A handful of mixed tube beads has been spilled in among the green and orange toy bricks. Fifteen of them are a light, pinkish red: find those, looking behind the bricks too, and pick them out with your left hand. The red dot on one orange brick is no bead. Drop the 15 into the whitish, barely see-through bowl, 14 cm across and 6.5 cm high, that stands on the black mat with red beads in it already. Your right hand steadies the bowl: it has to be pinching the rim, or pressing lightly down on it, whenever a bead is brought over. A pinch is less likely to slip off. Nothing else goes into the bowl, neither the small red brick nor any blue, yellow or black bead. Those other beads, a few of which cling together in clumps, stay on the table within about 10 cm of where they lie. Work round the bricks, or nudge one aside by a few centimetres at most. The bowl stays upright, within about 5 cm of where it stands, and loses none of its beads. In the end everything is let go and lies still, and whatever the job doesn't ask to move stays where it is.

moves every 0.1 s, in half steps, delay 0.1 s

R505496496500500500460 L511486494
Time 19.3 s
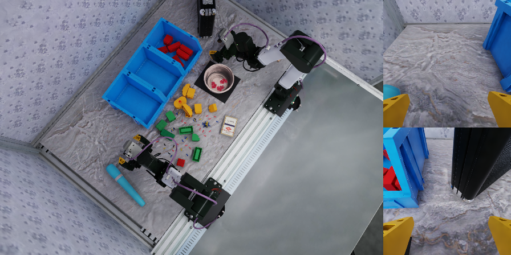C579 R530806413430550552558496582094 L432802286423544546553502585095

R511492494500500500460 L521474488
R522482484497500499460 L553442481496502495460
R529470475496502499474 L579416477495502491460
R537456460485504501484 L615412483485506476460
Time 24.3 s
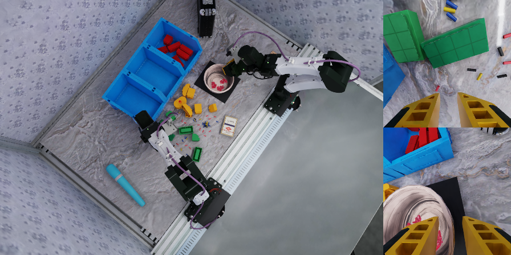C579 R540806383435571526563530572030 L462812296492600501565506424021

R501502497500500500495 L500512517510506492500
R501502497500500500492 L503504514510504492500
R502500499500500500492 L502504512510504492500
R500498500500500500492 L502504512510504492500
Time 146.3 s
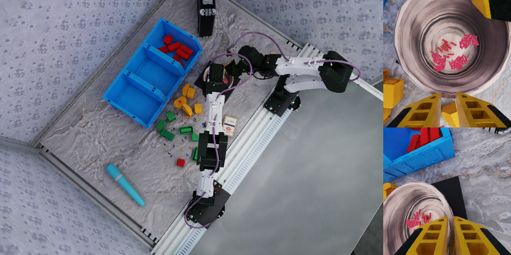C579 R540806382434571526562531572006 L527804351508595531597500477018

L474502433505638562500
L474496437506636559500
L473498435503622552500
L473506429499610545500
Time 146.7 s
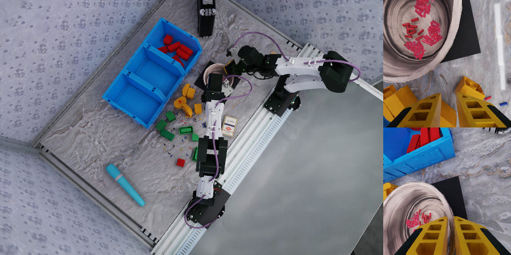C579 R540806382434571526562531572006 L524808341503596527561519423018

L472520427490574533500
L475532428485546522500
L477530447486524515500
L479526459489512510500
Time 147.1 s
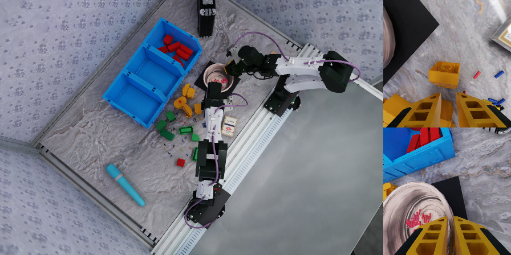C579 R540806382434571526562531572006 L522814332500598521527520406018

L481514471492508507500
L482510474492504507500
L484510472492504507500
L484510472492502507500
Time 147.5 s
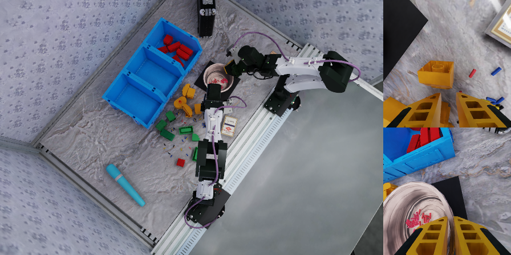C579 R540806382434571526562531572006 L521815331500598520524519405018

L484510472492502507500
L484510472492502507500
L487508475493502505500
L490502482
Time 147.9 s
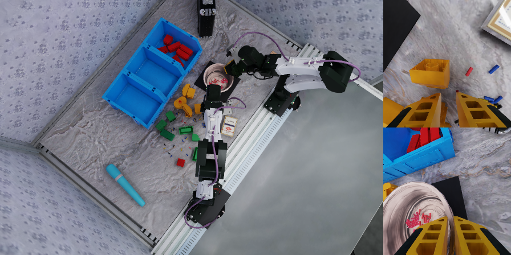C579 R540806382434571526562531572006 L520816329498598518523518404018

L495496491
L499492496
L501492497
L501492497
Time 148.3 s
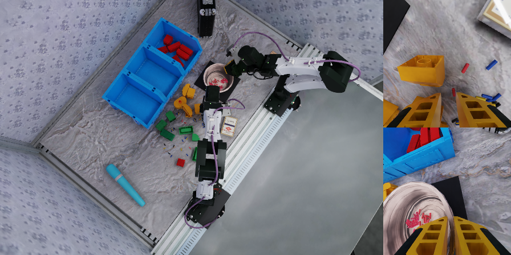C579 R540806382434571526562531572006 L519817328497599517522517404018

L501492497
L501492497
L501492497
L501496497
L501500496
hold
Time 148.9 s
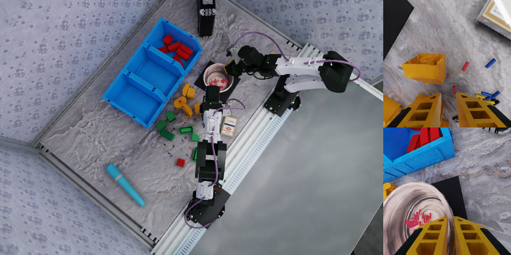C579 R540806382435571526562531572006 L519816328497598518522518404018

hold
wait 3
L499508498497506503500
L497518497495512504500
L498522494492512503500
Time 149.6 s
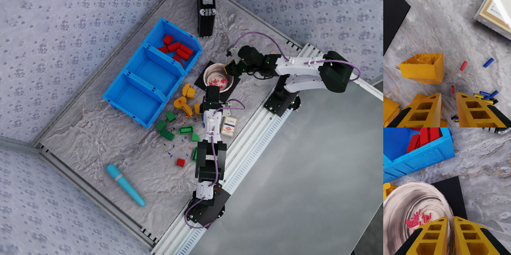C579 R540806383435571526562531572006 L519816328497599517522517404018

L498526494492508503500
L497530492490504501500
L499534492490502501500
L499534492490502501500
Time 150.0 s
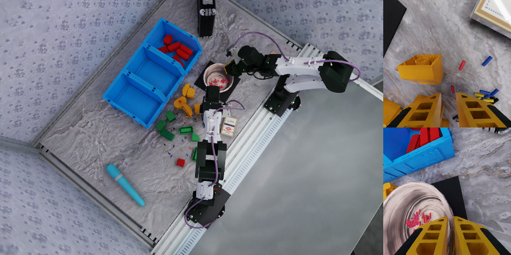C579 R540806383435571526562531572006 L519816328497599517517517403018

L497534492490502501500
L499534492490502501500
L497534492490500501500
L497532492490500501500
L497532492490500501500
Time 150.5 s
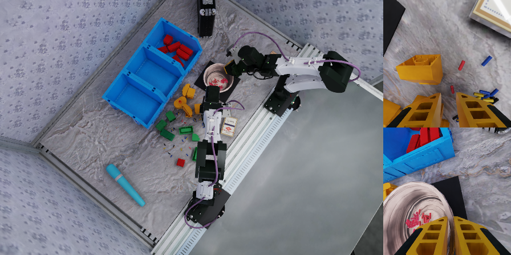C579 R540806383435571526562531572006 L519816328497599517517517403018

L498526494492500501500
L499512498
L500506500
L498506501
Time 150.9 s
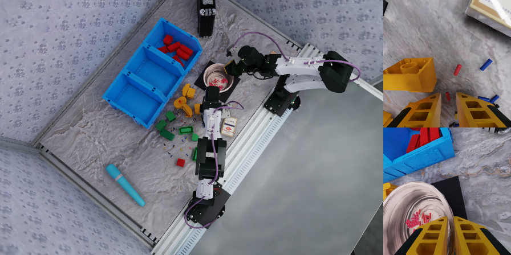C579 R540806383435571526562531572006 L519820327497599513517513402018

L498506501498500501482
L498506501498500501482
L499506503500500500495
L499504503
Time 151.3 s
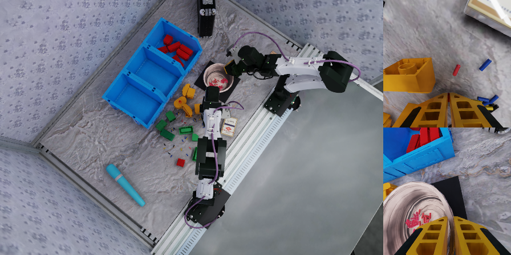C579 R540806383435571526562531572006 L519820327497599512517513402002

L499504503
L499504503
L500474500508500499499
L500444500516500498499
L505404520531502498499
L511362543544502497499
L512374545542502498499
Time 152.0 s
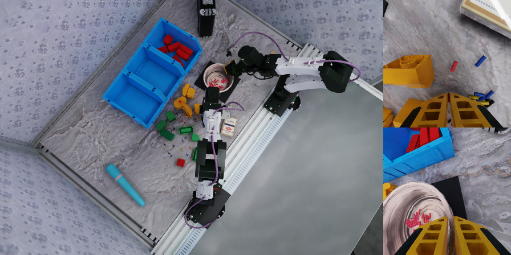C579 R540806383435571526562531572006 L519816326497599516517516403002

L511406537531502498499
L510442522521502499499
L509454518516502498499
L510454518516502498499
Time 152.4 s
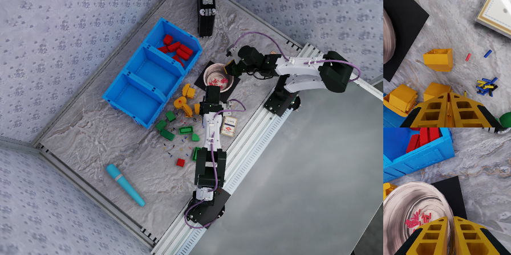C579 R540806383435571526562531572006 L519808329497597525517525405002

L510454518516502498499
L509456518515502499499
L506462517512500498499
L507478513508500499499
L506494504
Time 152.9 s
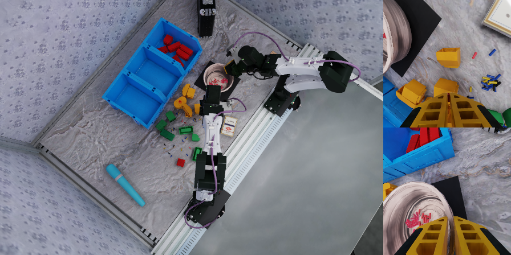C579 R540806383435571526562531572006 L519803331498595530517530406002

L504502499
L501504497
L499504498
L499504498
L499504498
L499504498
L499504498
L499504498
L499504498
L499504498
L499504498
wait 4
L503498516502500499499
L508494535504500499499
L512490553505472485499
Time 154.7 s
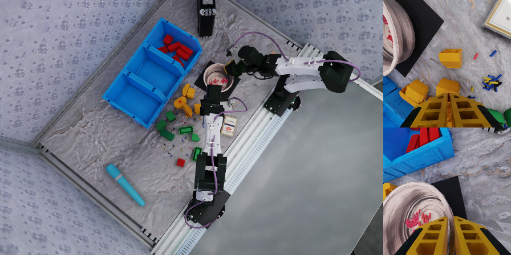C579 R540806383435571526562531572006 L520802332498595531516531406002

L517490566505442473499
L517498562501412460499
L516504552496394453499
L518506545493382445499
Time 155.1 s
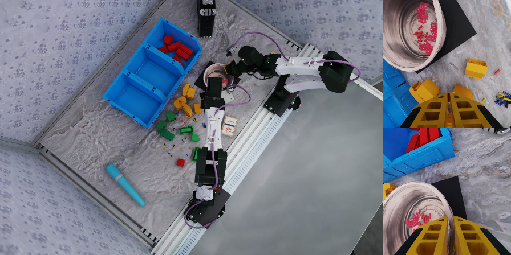C579 R540806383435571526562531572006 L521799341498593536538534414002

L519508542491376439499
L523510541490370436499
L523510543489366434499
L522512543487364433499
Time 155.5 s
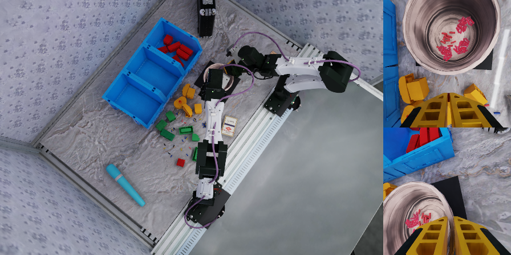C579 R540806383435571526562531572006 L522798349500593537589516458002

L522514545487364433499
L521516548488372436499
L521520548488382441499
L523528560490418455499
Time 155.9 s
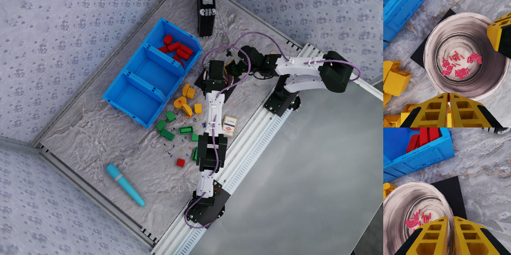C579 R540806383435571526562531572006 L524797356503593537599491513002

L525536570496450470499
L522544556495476480499
L518550534493488487499
L516540516493496492499
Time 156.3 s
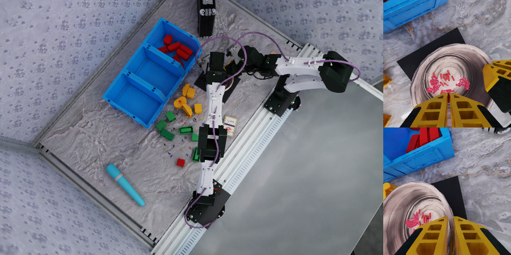C579 R540806383435571526562531572006 L526800367506592539585475546002

L514528510494498494499
L513520508496500495499
L511518507496502495499
L510520505496502495499
